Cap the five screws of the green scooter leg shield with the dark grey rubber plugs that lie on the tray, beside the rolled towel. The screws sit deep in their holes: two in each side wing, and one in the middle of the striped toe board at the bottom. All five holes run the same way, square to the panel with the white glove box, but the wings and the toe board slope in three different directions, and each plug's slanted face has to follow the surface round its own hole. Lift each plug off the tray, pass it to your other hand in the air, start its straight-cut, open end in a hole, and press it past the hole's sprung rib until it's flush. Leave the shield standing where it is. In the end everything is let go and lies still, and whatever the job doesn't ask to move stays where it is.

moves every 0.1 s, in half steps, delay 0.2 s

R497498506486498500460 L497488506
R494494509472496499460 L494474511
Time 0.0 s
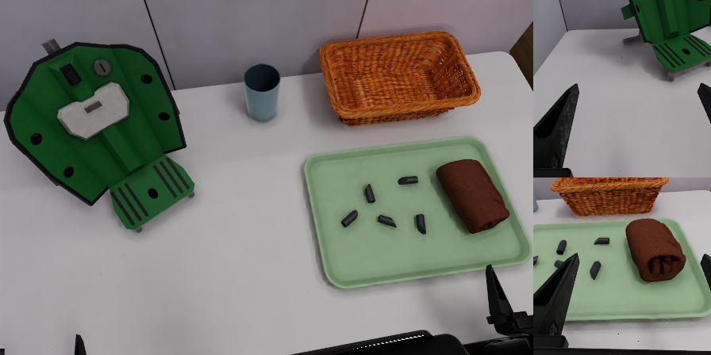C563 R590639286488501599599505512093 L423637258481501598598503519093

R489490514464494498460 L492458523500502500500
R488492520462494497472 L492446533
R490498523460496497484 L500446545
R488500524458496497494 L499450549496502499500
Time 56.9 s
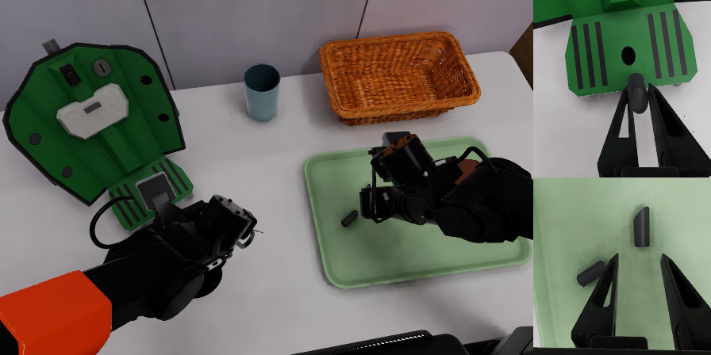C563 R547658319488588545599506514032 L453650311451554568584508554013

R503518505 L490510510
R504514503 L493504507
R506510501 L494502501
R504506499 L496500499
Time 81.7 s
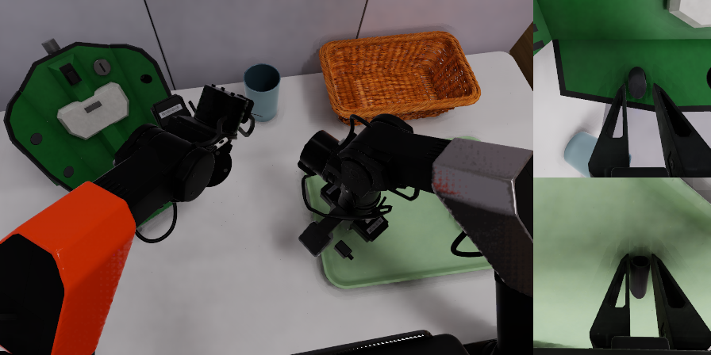C563 R535667311500600500434500575015 L455634346449553567474416547020

R500496500500500500495 L494508511500500500494
R500492500500500500495 L490510512
R500482500 L492512511
R500474500 L492512509
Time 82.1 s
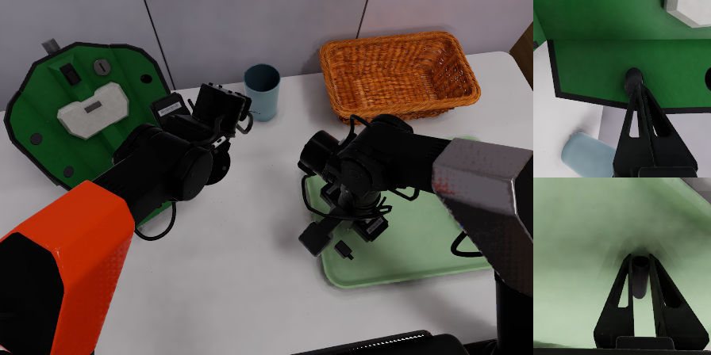C563 R535668311500600500434500575013 L454634347449553568474415546000

R500476502 L497510508
R498478502 L497510508
R498478502 L499510508
R498478502 L497510508
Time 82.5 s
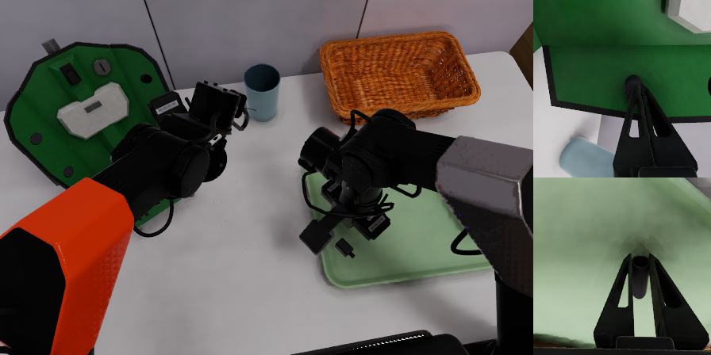C563 R536665311501600499434501575013 L453635349449552568474415546000

R498478500 L499510506
R500482500 L499508506
R498488500 L499508506
R498492500 L499510508
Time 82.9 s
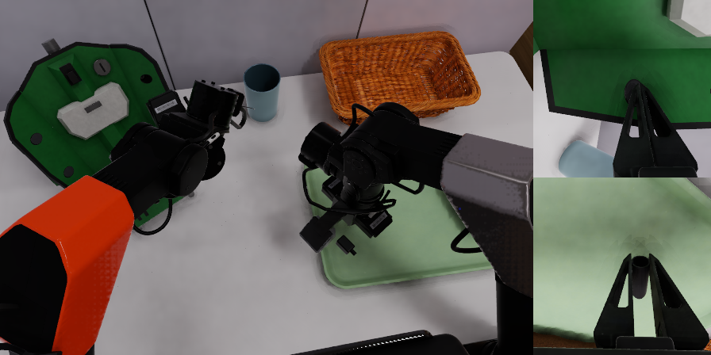C563 R536662311501600499434501575013 L452636350449552568474415546000

R498494500 L499510506
R498494500 L499510504
R500494500 L501510504
R500496498 L501510504
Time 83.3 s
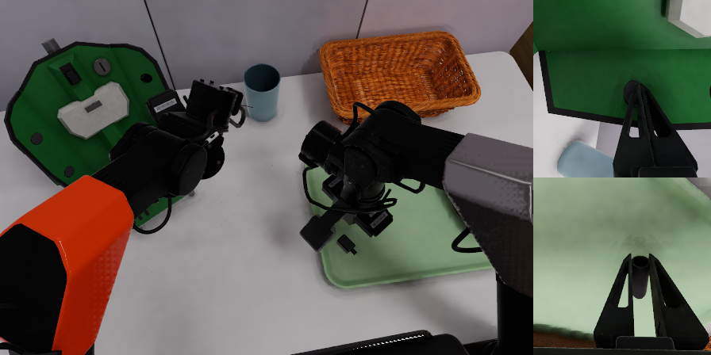C563 R536661311501600499434501575013 L452636350449552568474415546000

L499510504
L500510502
L502510502
L502510502
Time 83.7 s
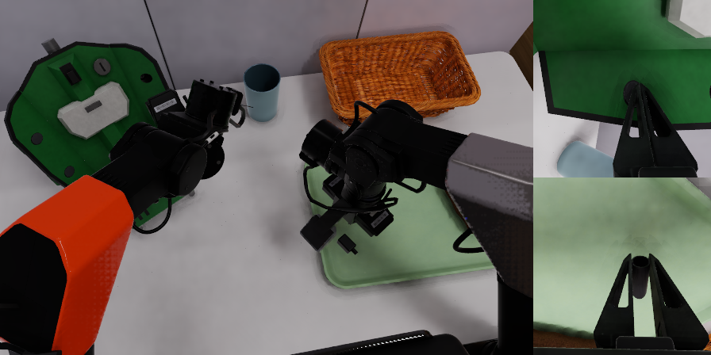C563 R535661312500600500434500575013 L452636350449552568474415545000

L502510502
L502510502
L502510502
L502510502
R500500500500540500490 L507502493498502498500
R500500500500580500490 L515494482501504496500
R498502502498592500490 L526488470504514491529
R499502504498594500490 L533478461509520485529
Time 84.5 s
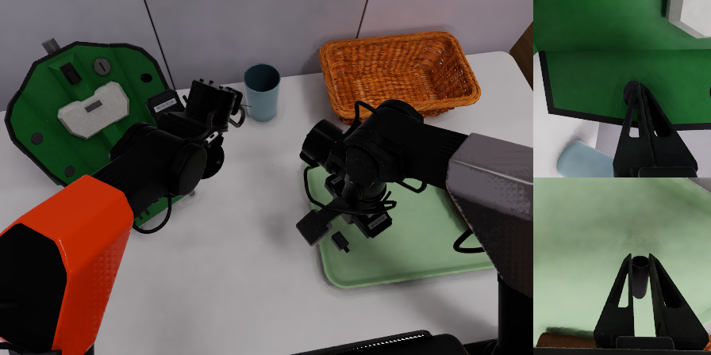C563 R536660311500600500444500583013 L452636350449552568474415545000

R499504504498594500490 L535466451514526480521
R500504502498594500490 L534462445516528478505
R500504502500594500490 L533464441514530478500
R502504502500594500490 L533464439514530478500
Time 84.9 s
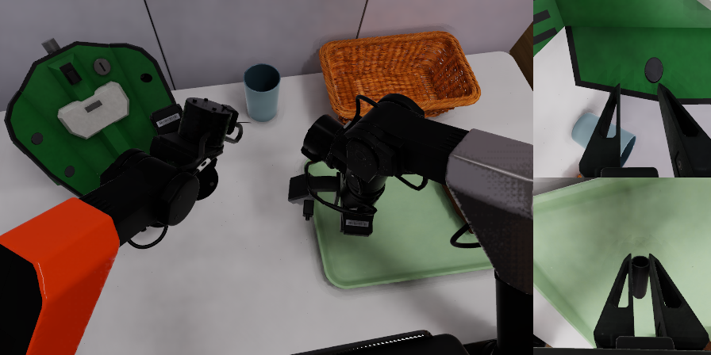C563 R535660311501600500519499598013 L458637344465555576471416547029

R496488501499562506490 L533466441514528478500
R492474501500532512490 L533470441514528478500
R477458502501528518490 L535474443514530478500
R465448504502534523490 L535476441512528480500
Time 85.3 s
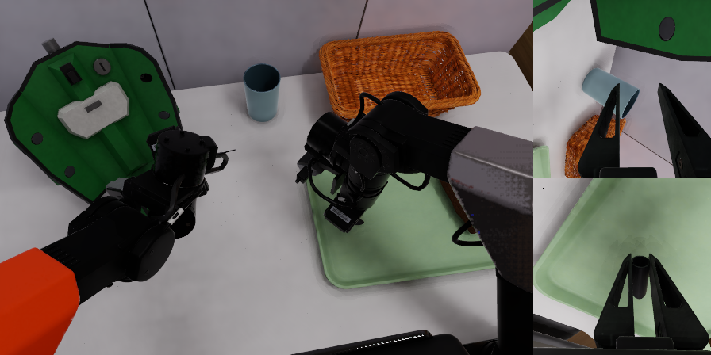C563 R535660311500600499567501575013 L465633335489552585468417547029

R457448504502534525490 L533478443512528480500
R451454501500534522490 L535476443512530478500
R445458500500532524490 L533480443512528480500
R441462500498530524490 L535480443512528480500
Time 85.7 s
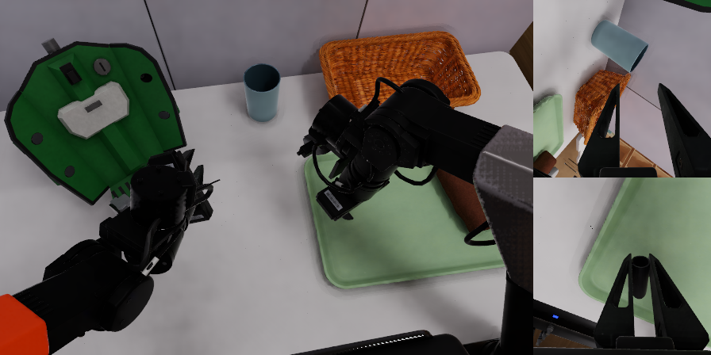C563 R528651311486599501582511556013 L472631325514546588466419548029

R443462502496532524490 L537484444510530479500
R441464502495532526490 L536484446508528479500
R439466501493530525490 L533486453508524479500
R441466500494530523490 L530488457508522479500
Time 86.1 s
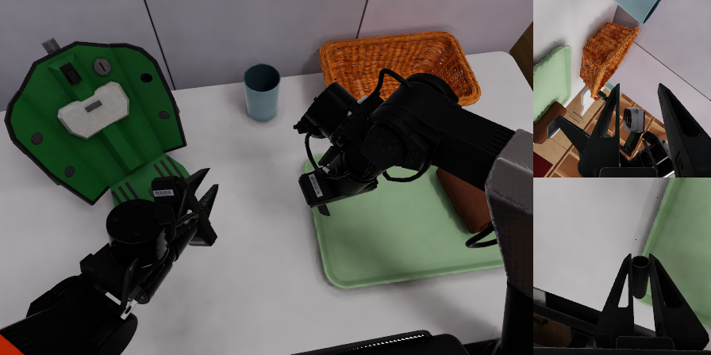C563 R519645311474596503590524536013 L478629316535538586464421549029

R447468501492530523490 L527492464503518482500
R454474498488530520490 L524494468500516486500
R464476500487532518490 L523492474500514486500
R468478498485532516490 L520494477500512486500
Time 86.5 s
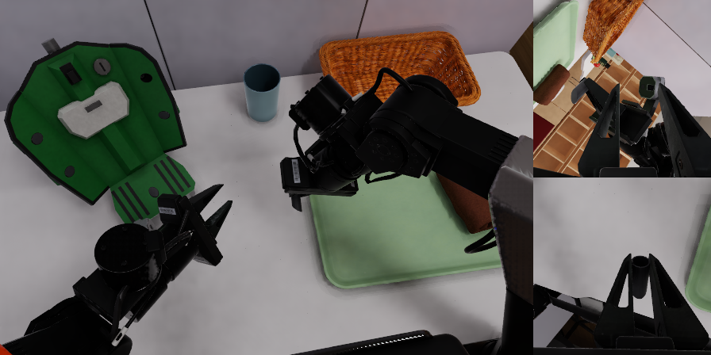C563 R508638311459591505591541509013 L484628308553528580462424553029

R474482499483532513490 L520496481500508488500
R476484498484532511490 L519500485498508489500
R480486498484532511490 L519502487496508489500
R482488497482532511490 L516502491496506489500
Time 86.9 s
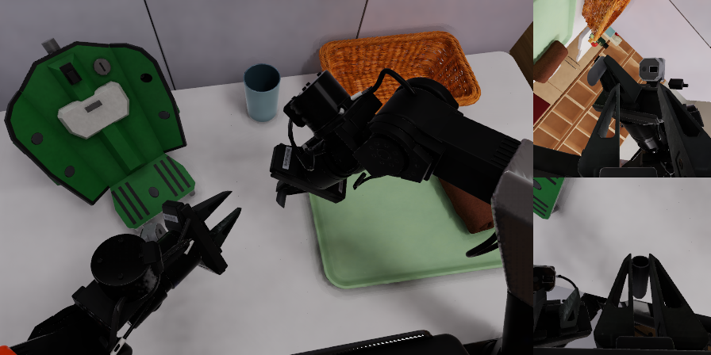C563 R502635312452588506586548480013 L487626305561522576459427555029

R491492496489518506490 L509502494497504493500
R491494496489518504490 L511502496497504495500
R486492498482528507490 L513502498497504493500
R484490497482532509490 L514500502497504493500
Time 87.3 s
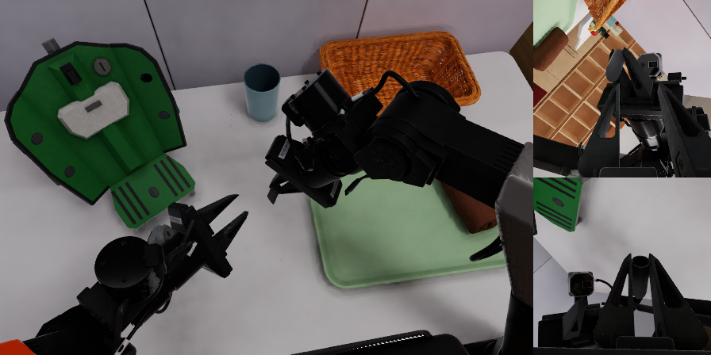C563 R500633312449586507577549459013 L489627304565520573457431557029

R484490497482530509490 L513504506
R491494496489516506490 L509502506
R496496499 L506498501
L502494498
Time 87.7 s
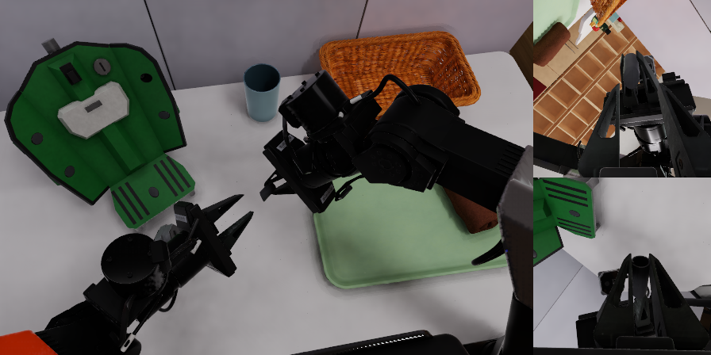C563 R497631312446584507563546438013 L491628305567520572456433560029

L502494498
L502494498
L503494496
L502496498
L502496498
hold
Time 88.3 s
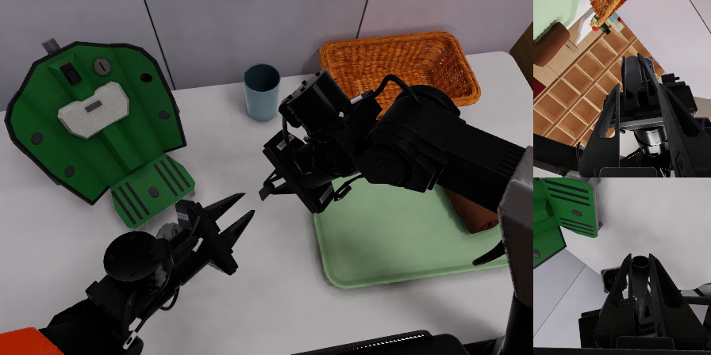C563 R497631312446584507563546437013 L492628305567520572456433560029

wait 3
L501506504510504512500
L504512509520508526500
L506514511521510528500
L504516513518508526500
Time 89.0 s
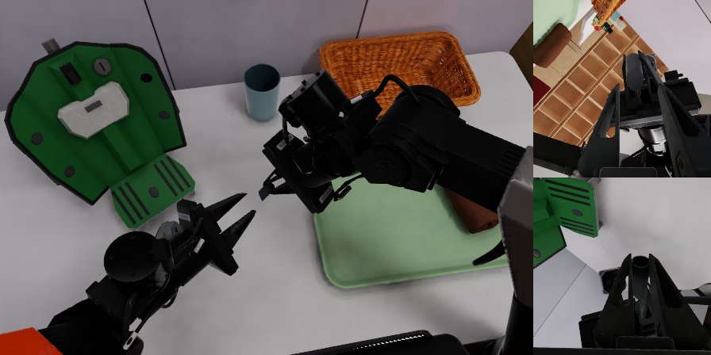C563 R497631312446584507562546437013 L492627305568520571461428557029

L503516515509504516500
L505512515505502507500
L505510515
L505510515
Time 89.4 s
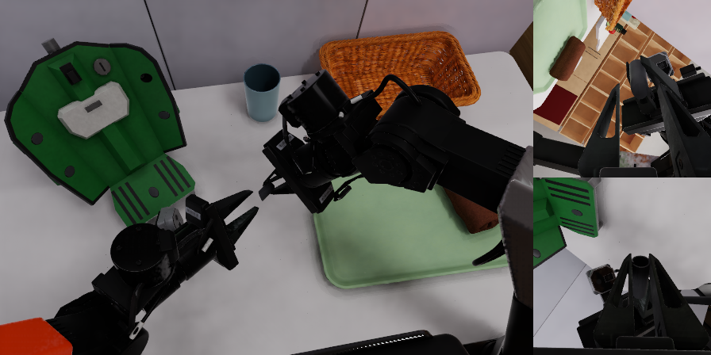C563 R497631312446584507562546437013 L494629307568521570474417550029

L502506511500498502495
L501506508500498502495
L499504504500500502479
L499504504500500502482
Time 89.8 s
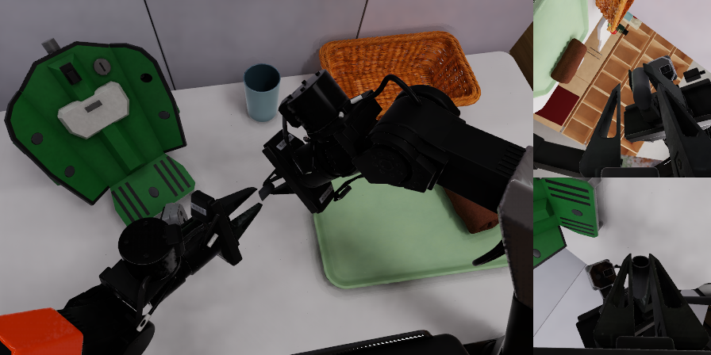C563 R497631312446584507562546437013 L495630308569521570475417550027

L499506504500500502491
R498496502 L500508502
R498496502 L500508500
L500506500
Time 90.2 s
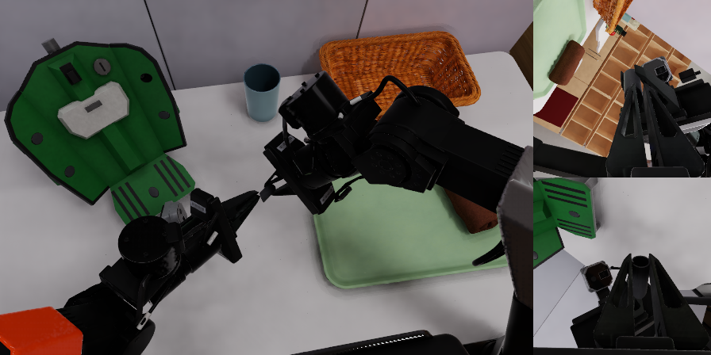C563 R498632311447584507563545437013 L495629309568521570474417549006

R496498499 L500504500
R498498500 L500504500
R498498500 L500504500
hold
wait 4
